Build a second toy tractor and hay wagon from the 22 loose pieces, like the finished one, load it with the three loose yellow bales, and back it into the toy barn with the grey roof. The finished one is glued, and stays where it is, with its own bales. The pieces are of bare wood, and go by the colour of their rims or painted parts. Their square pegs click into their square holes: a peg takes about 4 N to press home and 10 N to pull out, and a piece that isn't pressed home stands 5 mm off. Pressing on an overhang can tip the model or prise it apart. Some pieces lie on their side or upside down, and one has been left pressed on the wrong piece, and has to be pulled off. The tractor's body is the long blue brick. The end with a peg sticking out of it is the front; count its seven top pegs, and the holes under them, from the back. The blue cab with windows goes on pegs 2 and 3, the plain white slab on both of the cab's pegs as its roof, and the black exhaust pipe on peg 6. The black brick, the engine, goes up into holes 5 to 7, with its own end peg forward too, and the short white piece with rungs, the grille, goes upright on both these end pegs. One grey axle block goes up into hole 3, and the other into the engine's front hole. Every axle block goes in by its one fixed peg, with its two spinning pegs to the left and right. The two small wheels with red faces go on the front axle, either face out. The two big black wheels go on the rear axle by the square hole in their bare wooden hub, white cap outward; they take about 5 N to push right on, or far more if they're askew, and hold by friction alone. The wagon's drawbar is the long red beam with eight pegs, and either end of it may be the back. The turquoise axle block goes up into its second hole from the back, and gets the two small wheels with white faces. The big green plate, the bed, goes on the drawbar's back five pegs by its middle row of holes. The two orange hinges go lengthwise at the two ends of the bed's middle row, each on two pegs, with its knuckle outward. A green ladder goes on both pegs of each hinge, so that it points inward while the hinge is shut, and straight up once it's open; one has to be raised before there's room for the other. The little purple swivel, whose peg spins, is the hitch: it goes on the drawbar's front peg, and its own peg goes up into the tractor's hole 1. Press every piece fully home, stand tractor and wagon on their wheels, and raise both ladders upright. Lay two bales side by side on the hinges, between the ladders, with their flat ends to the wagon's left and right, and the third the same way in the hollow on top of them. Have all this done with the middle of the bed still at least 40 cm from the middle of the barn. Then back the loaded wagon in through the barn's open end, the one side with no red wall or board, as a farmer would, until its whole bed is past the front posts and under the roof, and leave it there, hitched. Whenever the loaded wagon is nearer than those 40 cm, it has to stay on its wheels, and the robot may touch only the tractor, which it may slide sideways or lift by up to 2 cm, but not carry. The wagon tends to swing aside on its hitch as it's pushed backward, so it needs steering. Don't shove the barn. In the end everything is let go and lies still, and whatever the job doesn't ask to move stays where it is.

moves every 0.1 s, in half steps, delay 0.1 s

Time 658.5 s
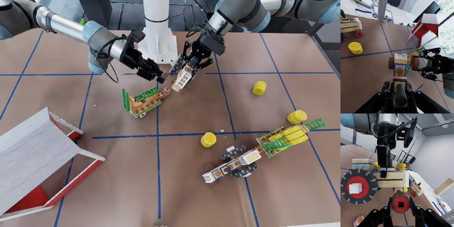C565 R500617344586538465484454412052 L521618358453585475413460529032

R509502499
R504502500
hold
hold
hold
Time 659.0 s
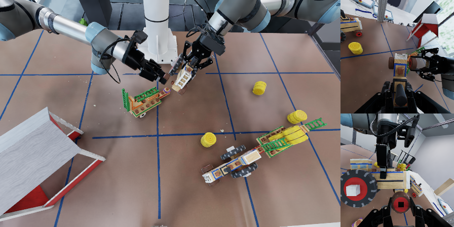C565 R501618344586537465484454413052 L521618358453585475413460529032

hold
R512504497499498498490
R527510494
R526508495
R521506496
R513504499
R507502500
hold
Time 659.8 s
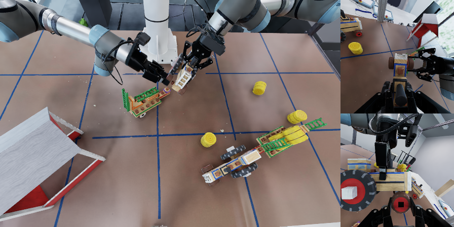C565 R504619343586537465484454413052 L521618358453585475413460529032

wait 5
R500502500
hold
R502502499
hold
R503504498
R503502498
R503502498
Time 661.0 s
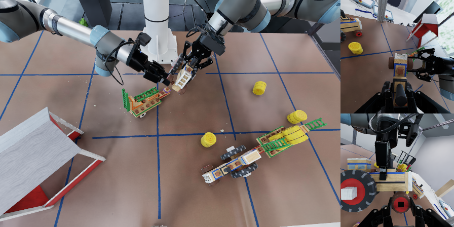C565 R505619343586537465485454413052 L521618358453585475413460529032

R505502497
R505502497
R505502497
R503500498
R503500498
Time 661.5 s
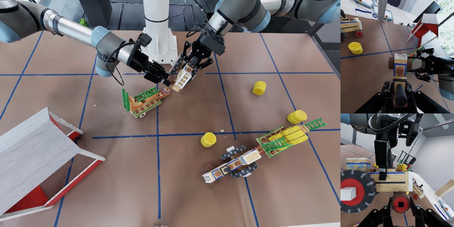C565 R506619343586537465485454413052 L521618358453585475413460529032

R503500498
R505502497
R505502497
R507502496
R507502496
R505502497
R505502497
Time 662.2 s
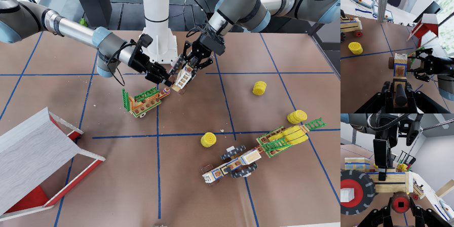C565 R507620343586537465485454413052 L521618358453585475413460529032

R505502497
R503502498
R505502497
R505502497
R505502497
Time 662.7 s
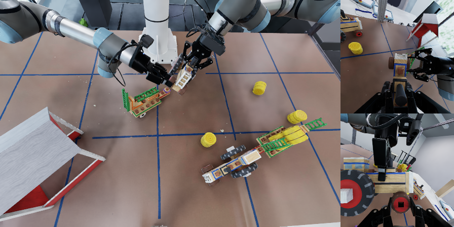C565 R508620342586537465485454413052 L521618358453585475413460529032

R505502497
R505502497
R505502497
R505502497
R505502497
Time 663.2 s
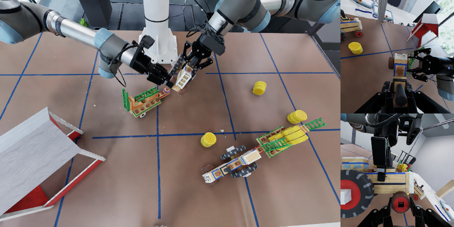C565 R508621342586537465485454413052 L521618358453585475413460529032

R505502497
R506500498
R504500500
hold
hold
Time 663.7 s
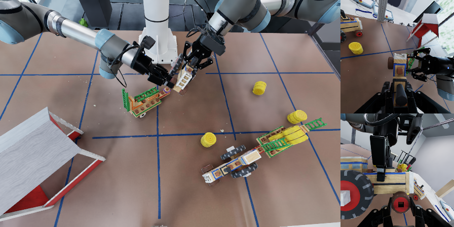C565 R509621342586537465484454413052 L521618358453585475413461529033

hold
R503500501499498498520
R503500501499498498520
R501500502499498498520
R501498502500498500520
R500500500500500500511
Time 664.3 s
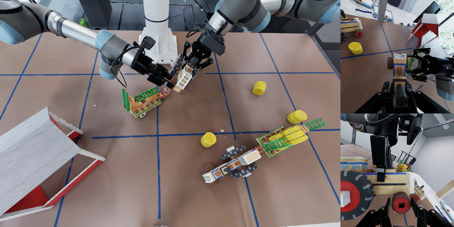C565 R509621342587536466485454413066 L521618358453585475413460529033

hold
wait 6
R471494514 L532512501507488496490
R443488527 L563522502512478490490
R433514543500492526483 L610540505526452478490
R433542555502484551483 L646552506539432468490
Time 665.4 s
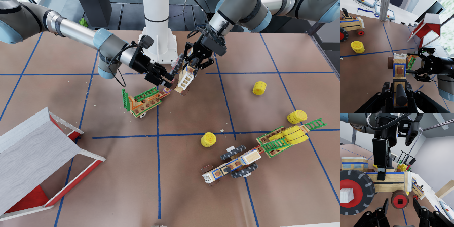C565 R507620343587536466485454413072 L524619358455586476411461525032

R446566556502476577483 L669560508548414460490
R458578553503472593490 L682564509555402455490
R467580545503470600500 L680562510555402455490
R472580542505468604500 L678560512553406457490
R477576538505468604500 L657552511543422463490
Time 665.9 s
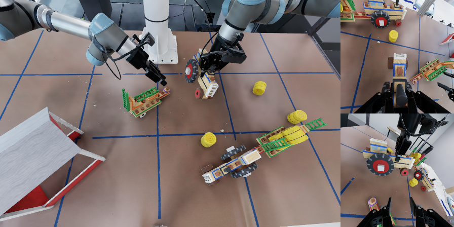C565 R500630350570567475513454412055 L548628359482597485405479478032

R479572537505468604500 L639546509535438470490
R480572536503468605500 L599532506523458480490
R482572538504468607500 L567522505513474487490
R483580540504466607500 L539512501507486493490
R480588539504466607500 L522508500504492495490
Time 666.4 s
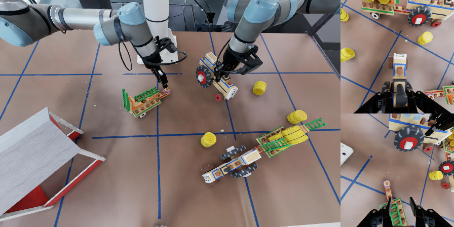C565 R497641355528595484547472417055 L566634360498600499414498449032

R482592531505472585500 L513504501
R482594524503480564500 L507504500
R486572516503486541500 L506502501
R492550510501492523500
R495530508500496512500
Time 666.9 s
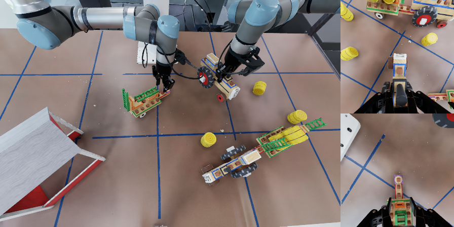C565 R494654359489598486564497424055 L568635361500600500416500446032

R499516506502498506500
R500508504
R502504503
R502502503
hold
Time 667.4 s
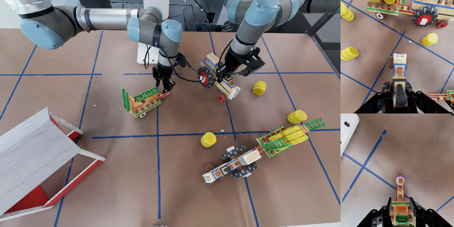C565 R494657359485598487565500424055 L568635361500600500416501446033

hold
hold
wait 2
R496530493500500500487
R494558487500500500487
R490574485500500500487
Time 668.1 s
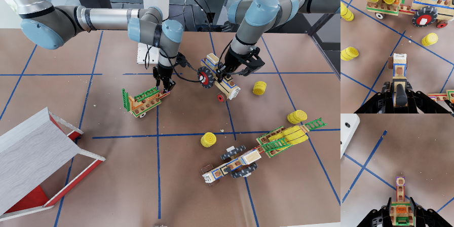C565 R494658359485598487566500424055 L568635361500600500416500446033

R488582484
R487568487498500501493
R489554490498500501495
R491536494498500501495
R493522497500500500495
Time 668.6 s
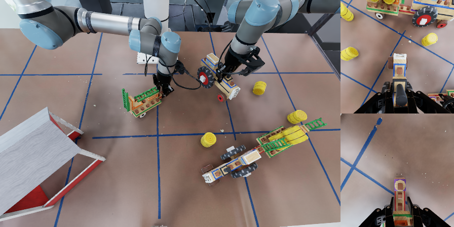C565 R493668357485598487566500425040 L568635361500600500416500446033

R494514499500500500487
R494508499500500500487
R494506499500500500487
R494504499
R494500499500500500493
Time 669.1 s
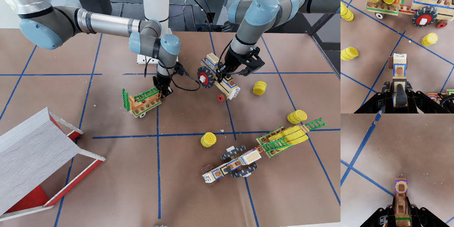C565 R493669357485598487566499425031 L568635361500600500416500446033

R491494501500500500493
R493496500500500500493
R494496499
R496496498
R497496499
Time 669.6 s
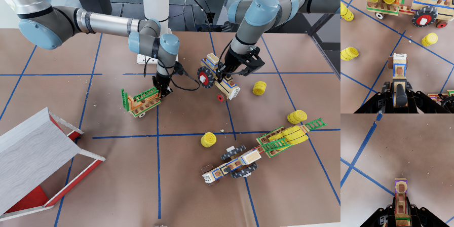C565 R492669357485598487566500425031 L568635361500600500416500446033

R497498499
R499498498
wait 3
R498492497502500496490
R498486497507500493490
R499480498511500488490
R499476498515500483490
R500474500517500482490
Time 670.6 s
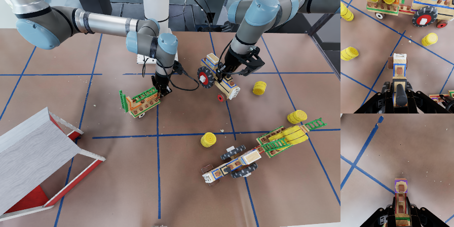C565 R492667357488599489566500425031 L568635361500600500416500446033

R500474500517500482490
R500474500517500482490
R500474500517500482490
R501480502512500485490
R501486502510500489490
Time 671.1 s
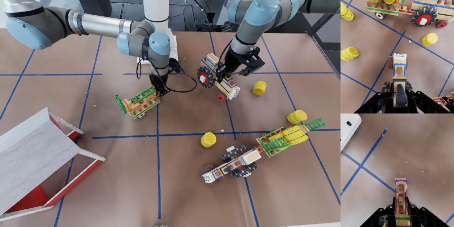C565 R491663357497600498565500424031 L568635361500600500416500446032

R501492502506500494490
R501496502
hold
hold
hold
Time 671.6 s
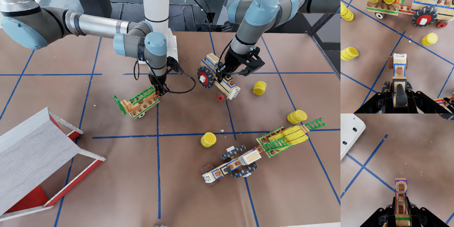C565 R491662357500600501565500424031 L568635361500600500416500446032

hold
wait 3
L482506524499478503490
L462512548500454504490
L442518573500420507490
L428522591499390510490
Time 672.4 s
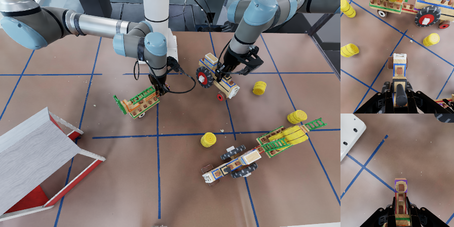C565 R492662357500600501565500424031 L567635362500600500418500443032

L422524597499370510490
L422524600499356510490
L423522599500350512490
L425520598500346512490
L423520602499342513490
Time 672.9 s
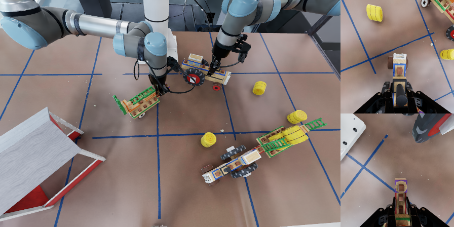C565 R491662357500600501565500424031 L556639376495600498472497404032

L420522606499340513490
L412528607499346513490
L403534608499350513490
L407546577499384510490
L410554546500418507490
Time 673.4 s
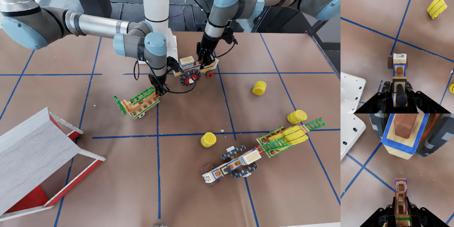C565 R491662357500600501565500424031 L545643390493600493544497410032

L434544523499450506490
L459534510499474503490
L476520503499488503490
L488510500500494500490
L493504500
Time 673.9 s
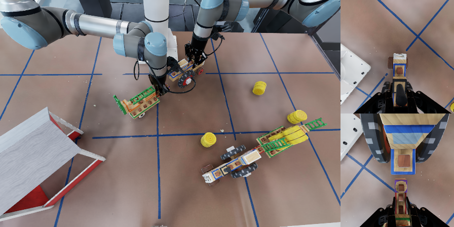C565 R491662357500600501565500424031 L536649395493599491567498426032

L497502499
hold
hold
hold
hold
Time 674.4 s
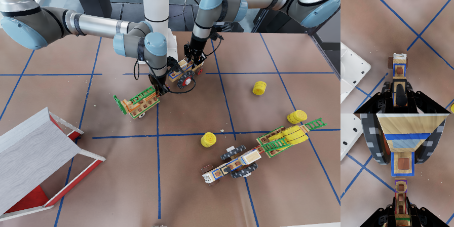C565 R491662357500600501565501424031 L535649395493599491568498427032

L486498485499500503490
L470498472
L457500459
L446500449500502504490
L451506453
L457512459
L472510471
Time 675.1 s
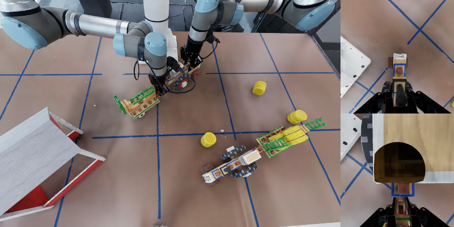C565 R491662357500600501565501424031 L529650390492599491568499427032

L481508481
L490504488
L496502493
L497500495
hold
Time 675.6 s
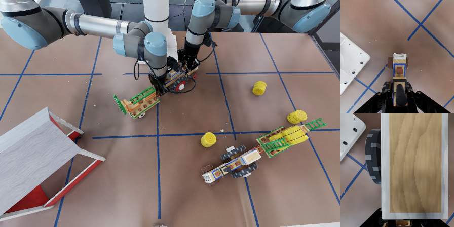C565 R491662357500600501565501424031 L526651387491599491568500426032

hold
hold
hold
hold
hold
L503500501499500498490
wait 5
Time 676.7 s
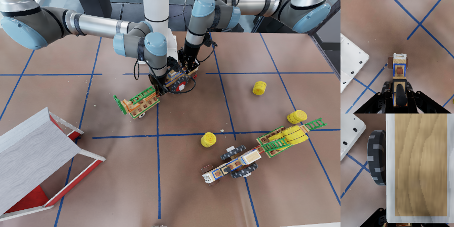C565 R491662357500600501565501424031 L527651386492599491568499426032

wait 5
L500502500
hold
hold
L500504500
L503506501
L503506501
L503506501
L500506500
L500504500
L500504500
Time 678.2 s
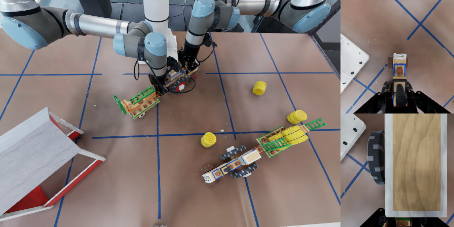C565 R491662357500600501565501424031 L527652386492599491568499426032

L500504500
L500504500
L500506500
L500506500
L501508502
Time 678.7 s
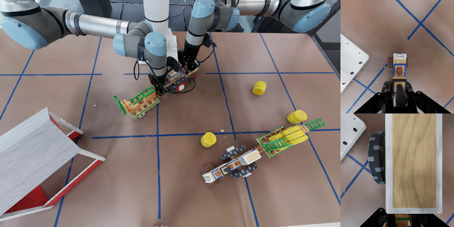C565 R491662357500600501565500424031 L526652386492599491568499426032

L501508502
L500508500
L500508500
L500508500
L500508500
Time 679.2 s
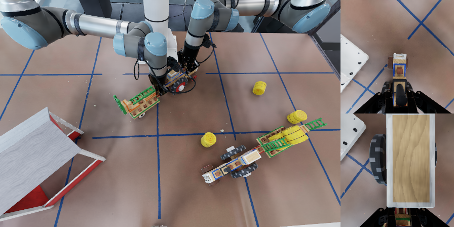C565 R491662357500600501565500424031 L526653387492599491568499426032

L500508500
L500508500
L503508501
L503510501
L500500500
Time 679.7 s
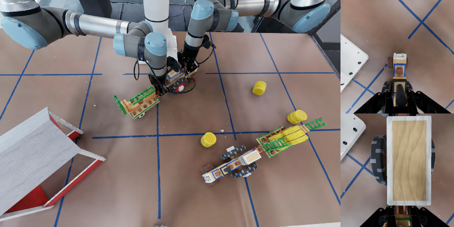C565 R491662357500600501565501424031 L526654386491599491568499426032

hold
L501498502
hold
hold
hold
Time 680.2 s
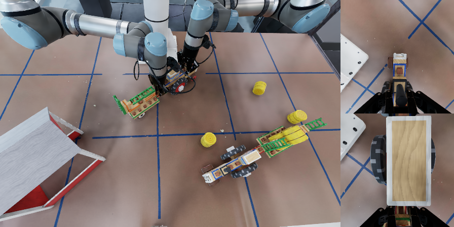C565 R491662357500600501565501424031 L526654386491599491568499426032

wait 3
R502498499 L503500501
R502498499 L503502501
R500496500 L503504501
L503504501
L503506501
L503508501
L503510501
L504510502
R500500500 L500500500
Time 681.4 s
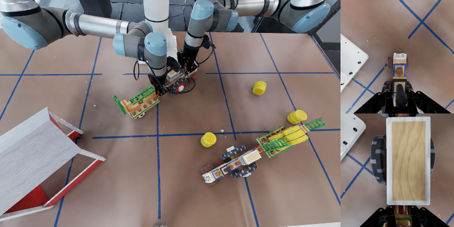C565 R491662357500600501565501424031 L526654386491599491568499426032

hold
R499500498 L503492501
L504490500
L503490501
R496500498 L502492499
R496500498 L502494499
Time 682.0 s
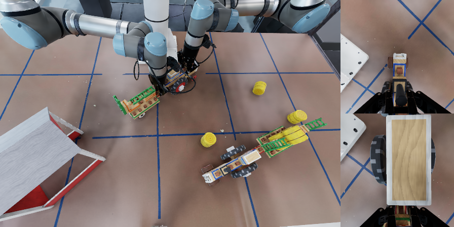C565 R492662357500600501565500424031 L526653386492599491568499426032

R494500499 L502496499
R496500498 L502496499
R496500498 L502496499
R496502498
R496502498
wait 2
R497500499 L504504500
R497498499 L504508500
L504508500
L504510500
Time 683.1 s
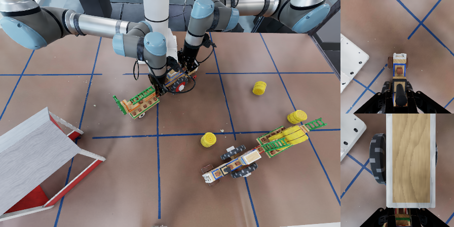C565 R491662357501600501566500424031 L526653386492599491567499426032

L504512500
L504512500
L504512500
L504512500
L506512501
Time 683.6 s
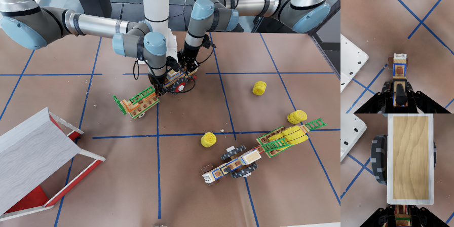C565 R491662357500600501565500424031 L526654386491599491567499426032

L504512502
L506512501
L506514501
L507514503
L507514503
